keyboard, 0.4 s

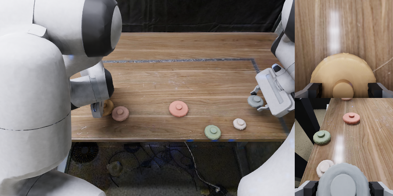R 442 676 517, -57 82 -1, -2 0 100, 62. L -200 751 555, 0 100 1, -2 -1 100, 59. Camera 781, 0 79 62, 100 0 0

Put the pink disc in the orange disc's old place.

R> x41 L> d21 r30 s8 x1
